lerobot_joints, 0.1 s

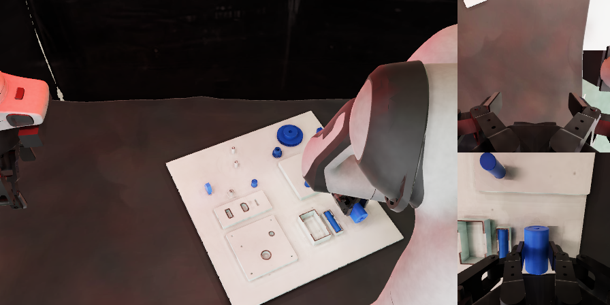R joints -6 7 -5 -155 3 162 -84, 400 -333 48, 1 0 -100, 42 -91 0, 30. L joints 1 -40 1 -155 -1 113 44, 324 256 289, -3 -3 -100, -100 -5 3, 85. Camera -128 -50 961, 59 -2 -81, -4 -100 0
{"right_j1.pos": -6.2, "right_j2.pos": 7.0, "right_j3.pos": -5.3, "right_j4.pos": -155.1, "right_j5.pos": 3.2, "right_j6.pos": 162.5, "right_j7.pos": -83.8, "right_grip.pos": 36, "left_j1.pos": 0.7, "left_j2.pos": -39.9, "left_j3.pos": 1.1, "left_j4.pos": -154.6, "left_j5.pos": -0.7, "left_j6.pos": 113.0, "left_j7.pos": 44.0, "left_grip.pos": 100}

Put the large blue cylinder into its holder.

{"right_j1.pos": -4.8, "right_j2.pos": -0.9, "right_j3.pos": -4.6, "right_j4.pos": -157.8, "right_j5.pos": 0.3, "right_j6.pos": 156.9, "right_j7.pos": -78.6, "right_grip.pos": 0, "left_j1.pos": 0.7, "left_j2.pos": -39.9, "left_j3.pos": 1.1, "left_j4.pos": -154.6, "left_j5.pos": -0.7, "left_j6.pos": 113.0, "left_j7.pos": 44.0, "left_grip.pos": 100}
